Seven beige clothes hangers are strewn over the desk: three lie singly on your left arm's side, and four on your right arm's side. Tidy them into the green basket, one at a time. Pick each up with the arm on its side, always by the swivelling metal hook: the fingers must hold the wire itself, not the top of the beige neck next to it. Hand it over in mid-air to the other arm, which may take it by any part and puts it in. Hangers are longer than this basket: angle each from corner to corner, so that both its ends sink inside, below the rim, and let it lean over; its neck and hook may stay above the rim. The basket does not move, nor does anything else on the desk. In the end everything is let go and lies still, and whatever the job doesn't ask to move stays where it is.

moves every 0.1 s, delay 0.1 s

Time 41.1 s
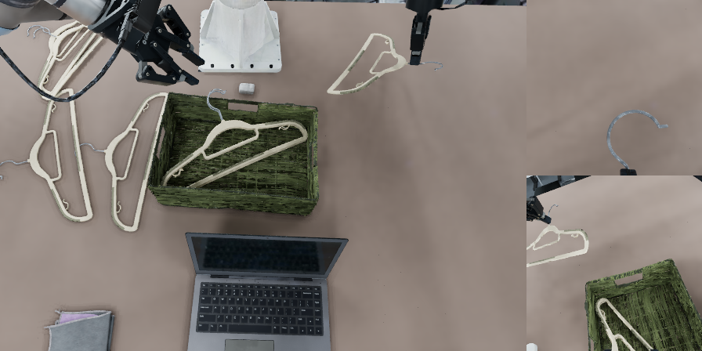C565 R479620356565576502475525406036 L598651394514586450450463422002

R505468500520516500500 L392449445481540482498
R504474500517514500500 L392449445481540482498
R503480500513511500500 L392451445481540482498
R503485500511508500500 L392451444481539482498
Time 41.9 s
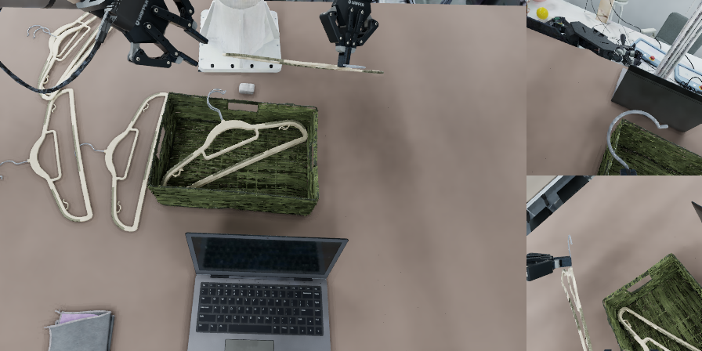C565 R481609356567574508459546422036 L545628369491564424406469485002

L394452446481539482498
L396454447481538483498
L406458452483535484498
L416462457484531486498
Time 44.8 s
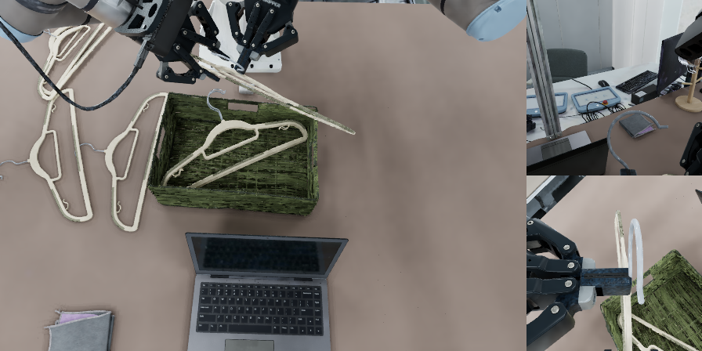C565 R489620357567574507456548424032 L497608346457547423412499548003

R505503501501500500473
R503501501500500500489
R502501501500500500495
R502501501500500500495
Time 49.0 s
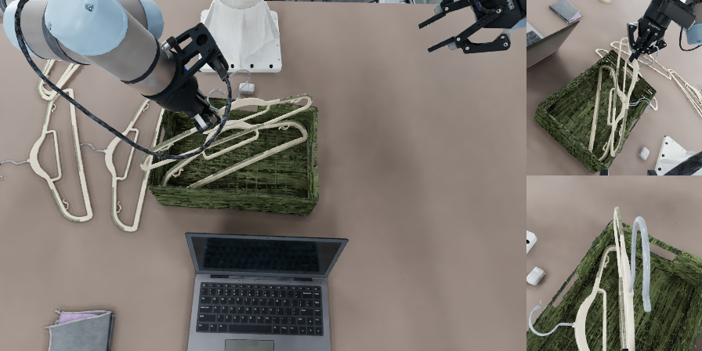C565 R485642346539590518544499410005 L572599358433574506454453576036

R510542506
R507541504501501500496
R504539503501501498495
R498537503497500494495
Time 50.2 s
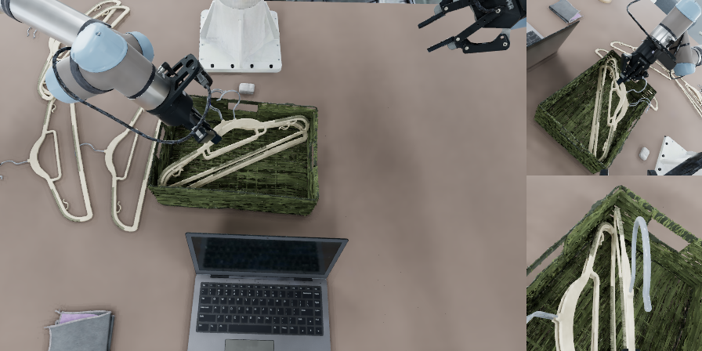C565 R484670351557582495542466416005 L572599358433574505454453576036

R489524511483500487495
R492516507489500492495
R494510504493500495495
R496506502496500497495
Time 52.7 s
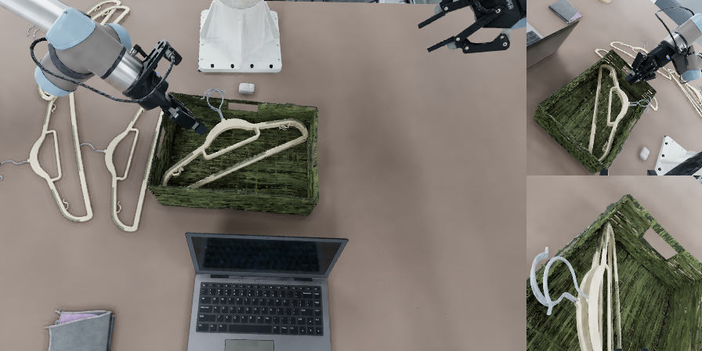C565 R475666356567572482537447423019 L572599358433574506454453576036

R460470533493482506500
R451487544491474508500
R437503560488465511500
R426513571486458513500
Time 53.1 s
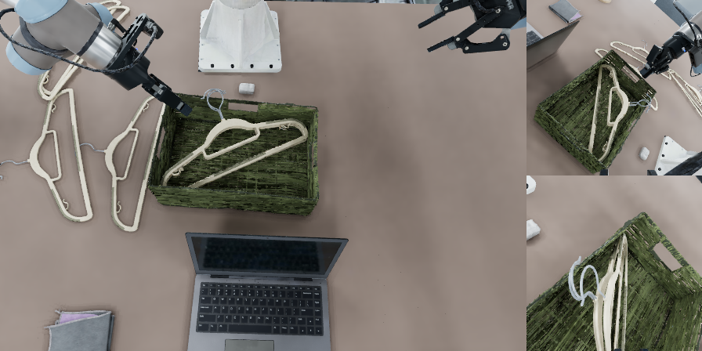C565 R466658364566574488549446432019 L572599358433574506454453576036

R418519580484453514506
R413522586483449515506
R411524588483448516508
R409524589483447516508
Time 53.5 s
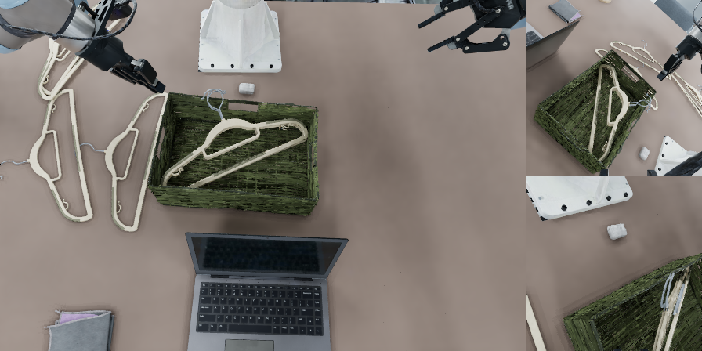C565 R448663382558581501575447462020 L572599358433574506454453576036

R409524589483446517515
R408524589482446517512
R408524589482446517511
R407524588482446517510
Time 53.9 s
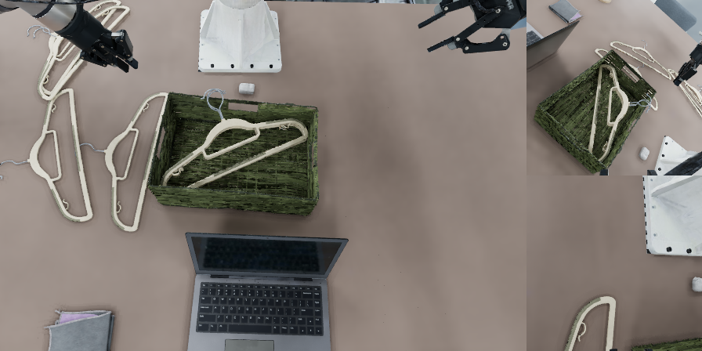C565 R426669404543590511590457506029 L572599358433574506454453576036

R407524587482446517506
R407523586482446517500
R410522583483447516500
R413520580483448515500
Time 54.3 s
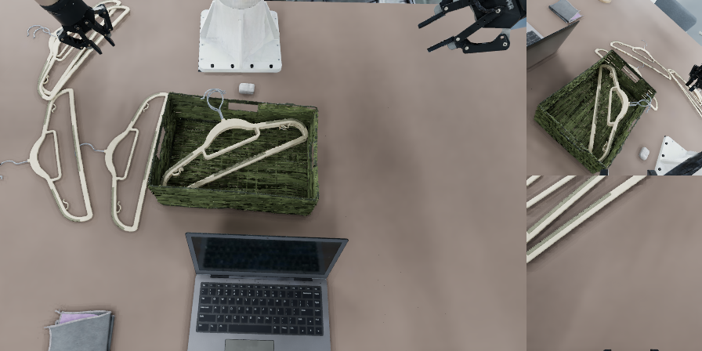C565 R404676426523597512582474550036 L572599358433574506454453576036

R422517571485453513500
R431515563487458512500
R446511549489466509500
R458508538491473507500
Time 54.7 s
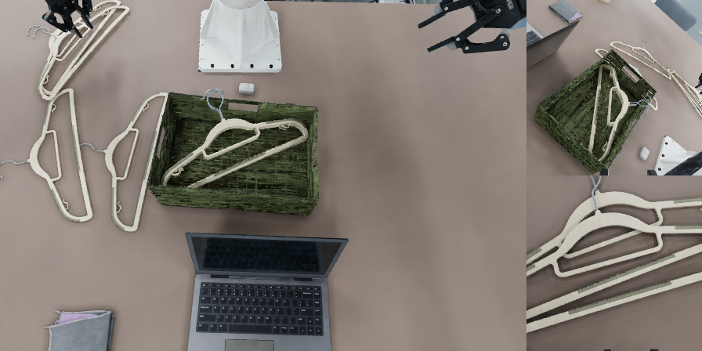C565 R384681445506600506558491581036 L572599358433574506454453576036

R472505526494481504500
R481503517496487503500
R490502510498492501500
R495501506499496501500
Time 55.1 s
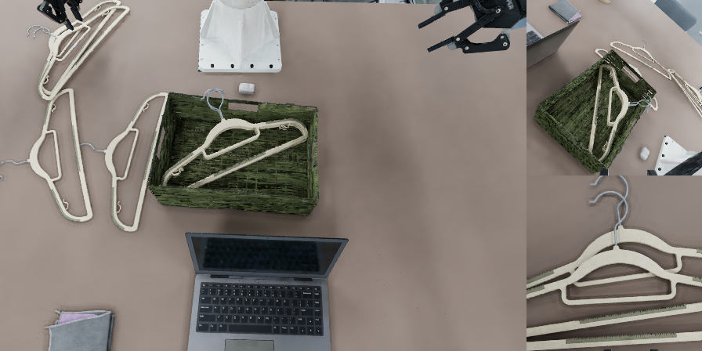C565 R376683453501600501543499590036 L572599358433574506454453576036

R498500503
hold
hold
hold
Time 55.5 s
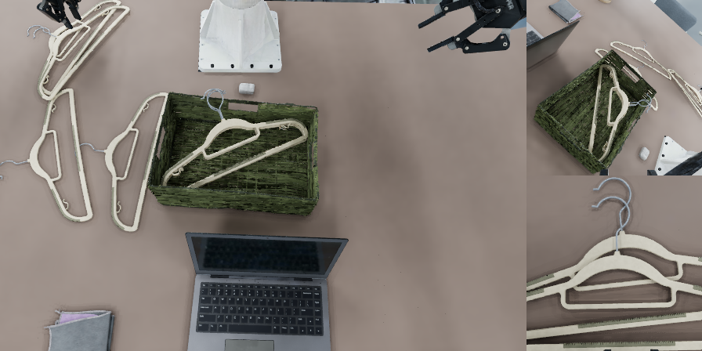C565 R375683454500600501541500591036 L572599358433574506454453576036

hold
R493503502
R486507504
R469516509500499500484
R453525514499499500484
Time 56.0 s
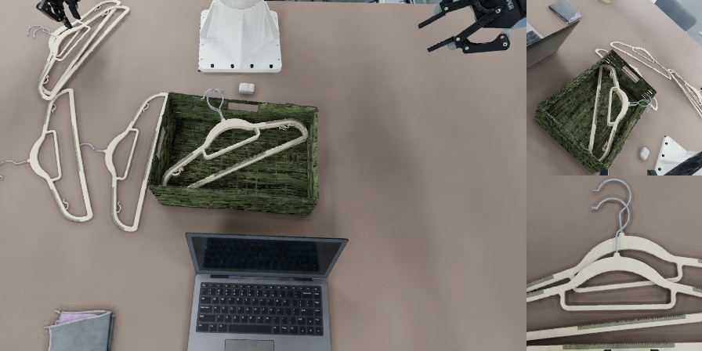C565 R374684455500600501541500591036 L572599358433574506454453576036

R442533518500499500484
R436538520
R438540518500499499491
R442541517
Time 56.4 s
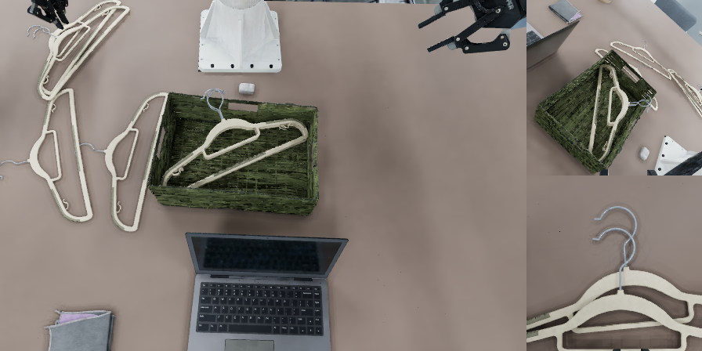C565 R362691459500600500540500592020 L572599358433574506454453576036

R454536513
R465531510
R478521506
R487514505
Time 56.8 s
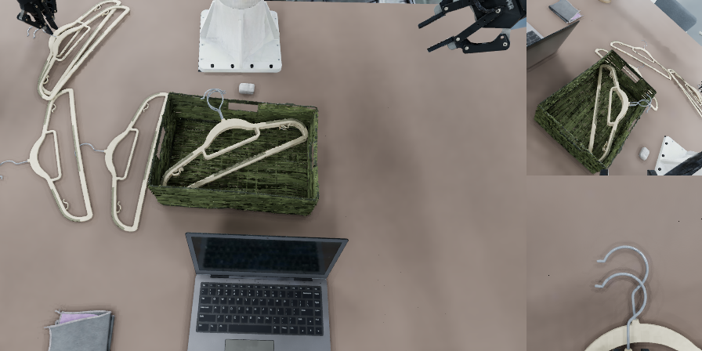C565 R350700462500600500539500592021 L572599358433574506454453576036

R493508503
R497504502
R499502501
R499502501
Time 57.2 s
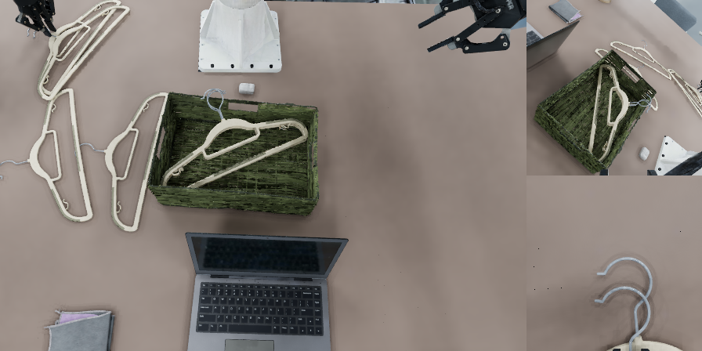C565 R348702463500600500539500592021 L572599358433574506454453576036

hold
hold
hold
hold
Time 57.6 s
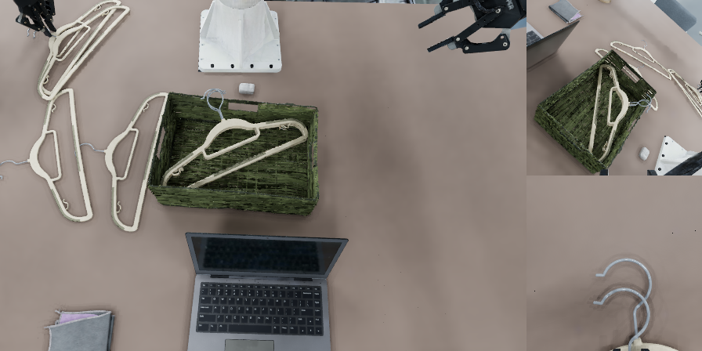C565 R348702464501600500539500592021 L572599358433574506454453576036

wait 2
R501501499
R502503498
R502503498
R501504499
R501503499
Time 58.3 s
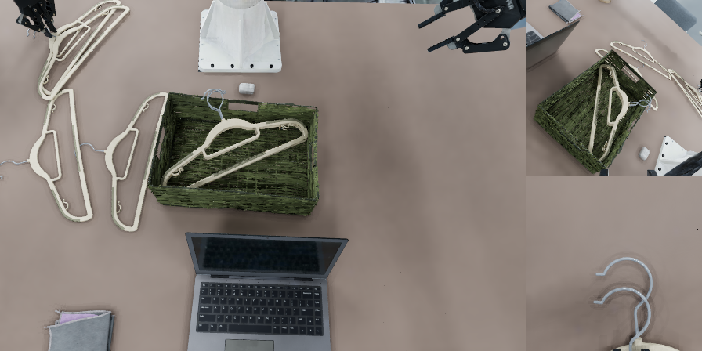C565 R348703463501600500539500592021 L572599358433574506454453576036

R500503500
R500502500
hold
hold
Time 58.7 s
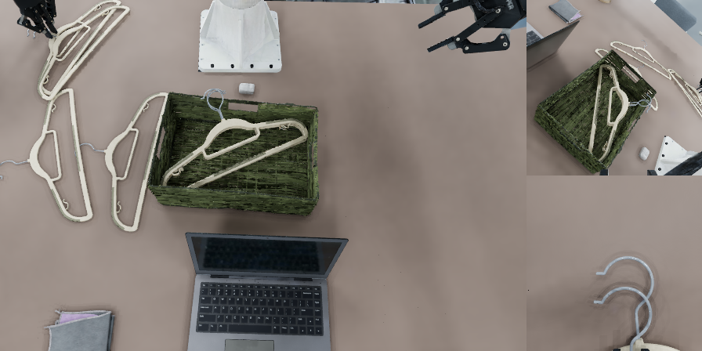C565 R348704463501600500539500592021 L572599358433574506454453576036

R500501500
hold
R500501500
hold
R500501500
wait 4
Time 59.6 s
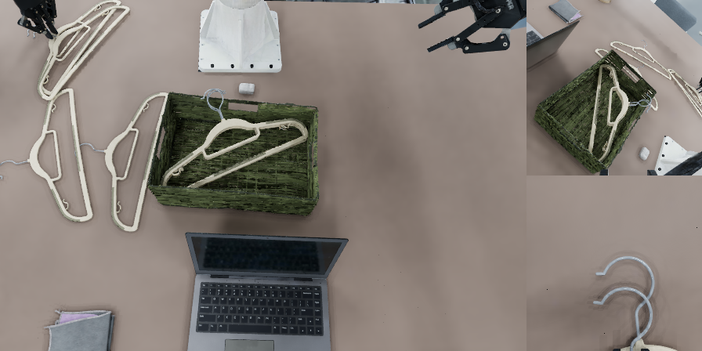C565 R348704463501600500539500592021 L572599358433574506454453576036

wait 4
R500501500
hold
hold
hold
R500501501
hold
hold
hold
R499500501
R499500500
R499501501
hold
hold
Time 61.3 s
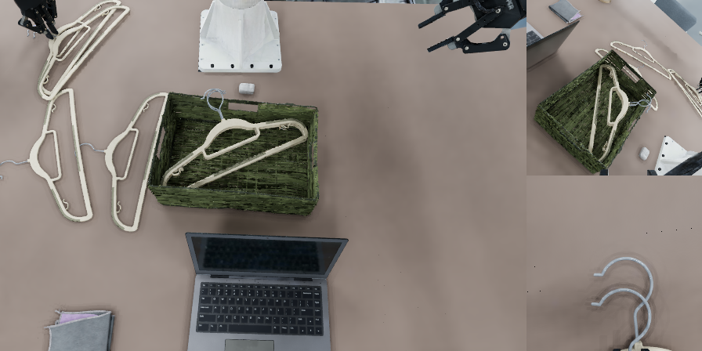C565 R348705464501600500540500592021 L572599358433574506454453576036

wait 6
R500500500
hold
hold
hold
hold
hold
R500501500
hold
hold
R500501500500500501480
R500501499500500501480
R500501499500500501480
hold
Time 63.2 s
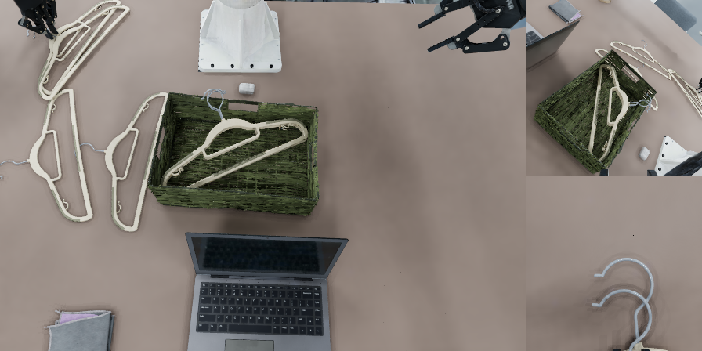C565 R348705463500600500539500592018 L572599358433574506454453576036

R500500500500500500485
hold
hold
hold
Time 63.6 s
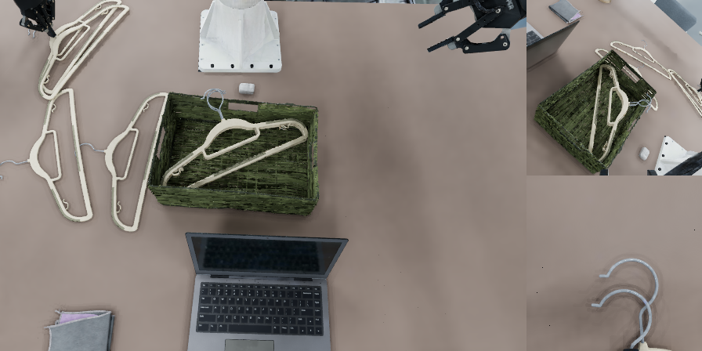C565 R347705464500600500539500592002 L572599358433574506454453576036

R505496497 L497501499
R510491495 L494501499
R521481491 L489502499
R531472487 L484503499
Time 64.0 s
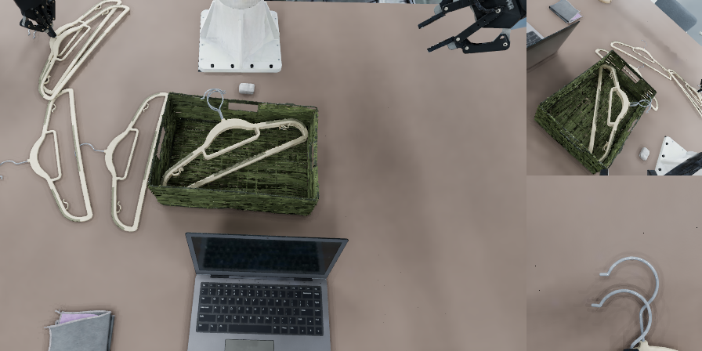C565 R348704463500600500539500592002 L571599358433574505454453576036

R543460477498496502498 L476505499
R554450470496492503498 L469505499
R564441458492484507498 L460507499
R571435449488476510498 L452508499
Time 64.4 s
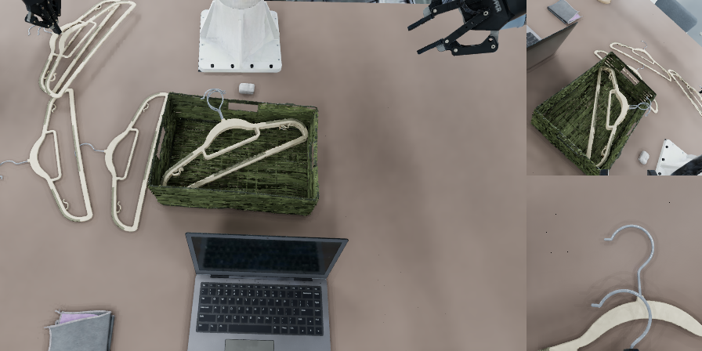C565 R358696458499600499537501593002 L566600357433574505454453576036

R577430442485470512498 L445509499
R580427437484466514498 L440510499
R582425434483464515498 L437511499
R582424433482463515498 L436511499
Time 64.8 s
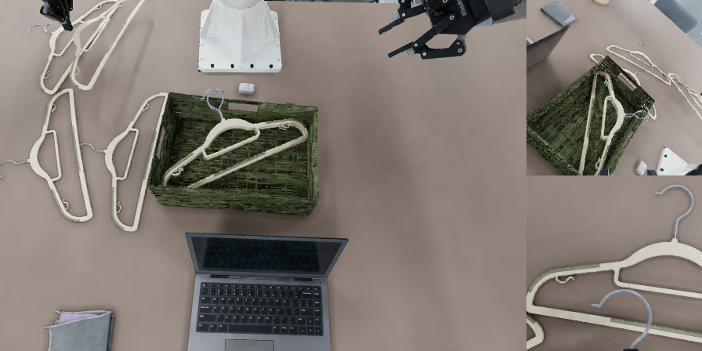C565 R376681445492599486514515598002 L554602357433574505454453576036

R582423432482463516498 L435511499
R582422431482463516498 L435512499
R582422431482463516498 L437512498
R582422430481462516498 L439511498
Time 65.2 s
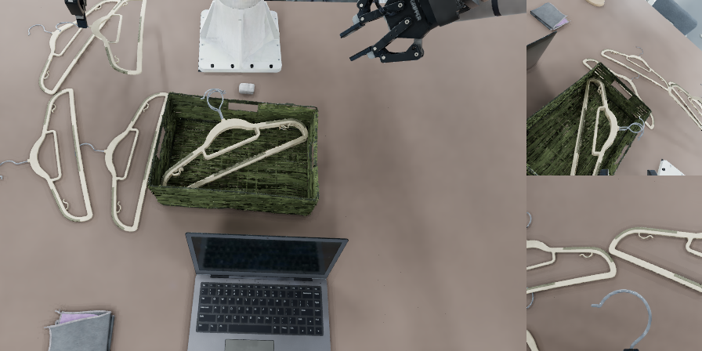C565 R396664429486594468481529594002 L539604357433574505454453576036

R583424430481462516498 L444510499
R584426429481461516498 L449510499
R586429429481461516498 L455509499
R587432429480460516498 L460508499
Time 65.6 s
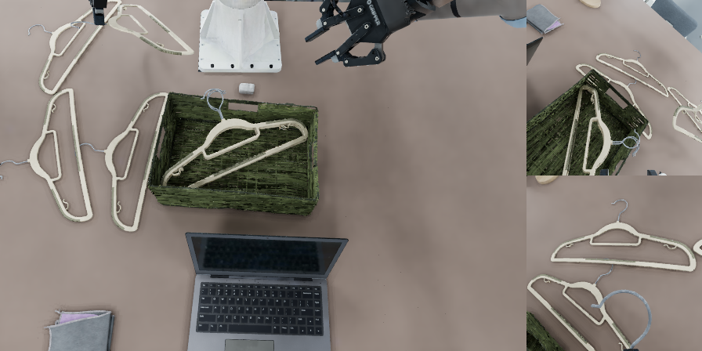C565 R416646412487586450448537577002 L526607357433574505454453576036

R589435428480459517498 L468506499
R591439427479459517498 L475505500
R593444426479458517498 L481504500
R595447426478458517498 L485504500
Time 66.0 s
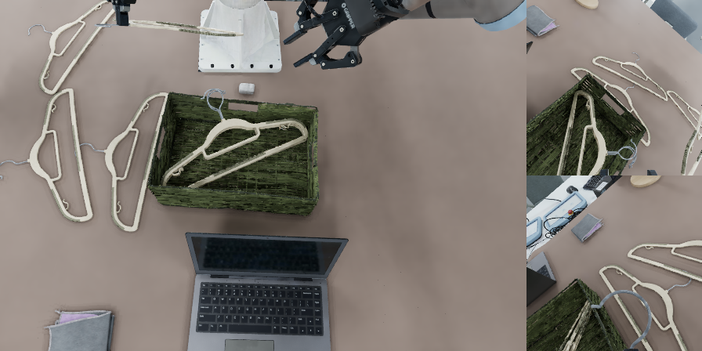C565 R437631395497575434421539548002 L518608357433574505454453576036

R596451425478458518498 L489503501
R596455425477457518498 L492502501
R597459424477457518498 L495501501
R599463423477456518498 L497501501
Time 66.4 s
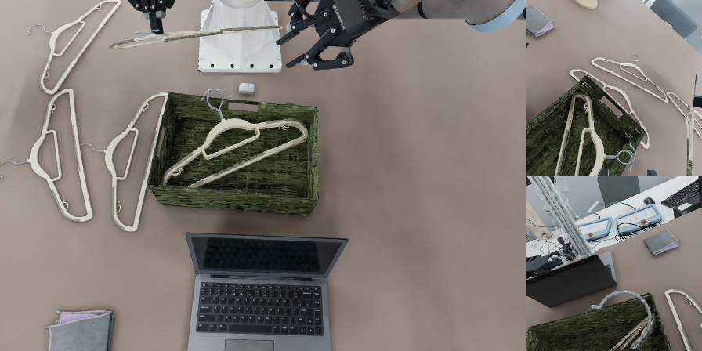C565 R460620377512564424406531512002 L515609357433574505454453576036

R596468425477457517498 L498501501
R594471427478458517498
R582475436480463515498
R570479445483468513498
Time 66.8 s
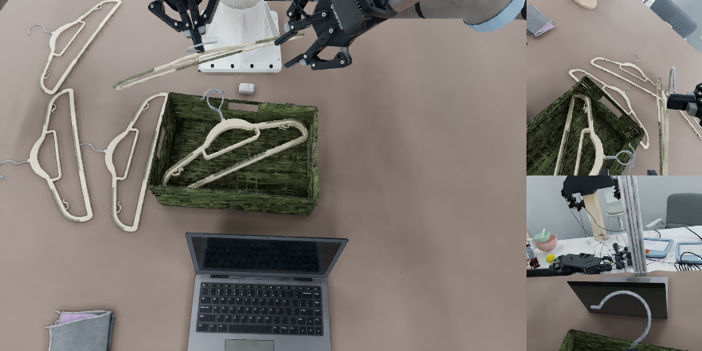C565 R482613359530554421405516474003 L514609357433574505454453576036

R552484460487476509498
R538489471491482507498
R524493482494489504498
R513496490497494502498
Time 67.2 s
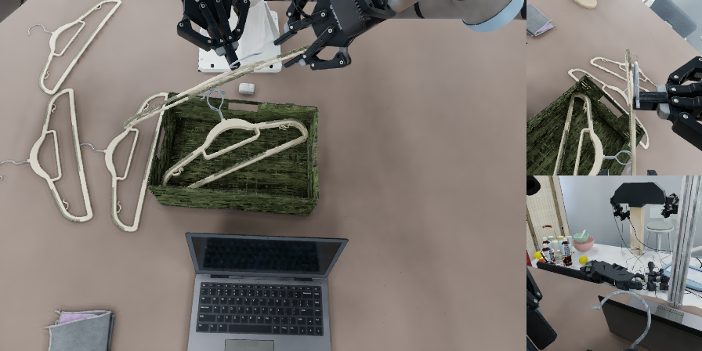C565 R496609348543548424412504453003 L514609357433574506454453576036

R507498495498497501498
R503499498
hold
hold
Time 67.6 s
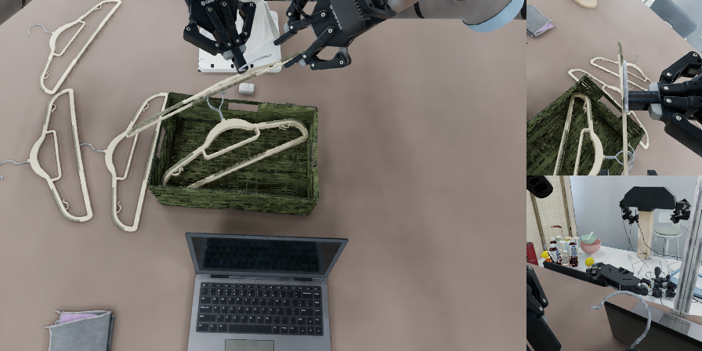C565 R499608346545547424414501449003 L514609357433574506454453576036

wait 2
L495506500
L489511500
L481521501499500501500
L473528502
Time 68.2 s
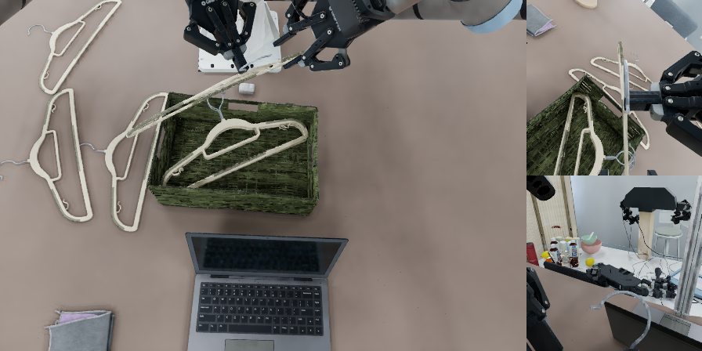C565 R499608346546547424414501449003 L514610357433574505454453576036

L470531503
L469531503
L475525502500500501464
L482518502500500501464
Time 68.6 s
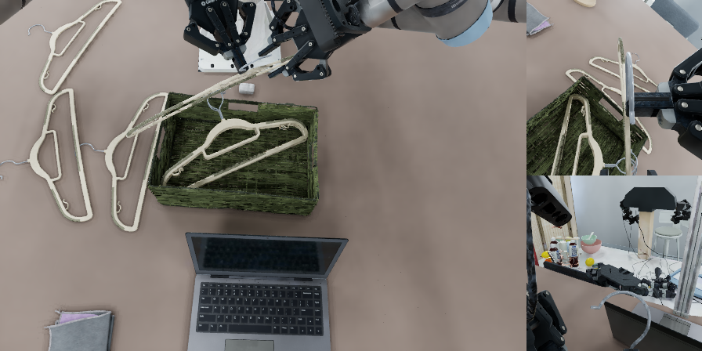C565 R499608346546547424414501449003 L507617357432574505455453576036

L489511501500500501464
L493506501
L496503501500500500477
L497501501500500500492
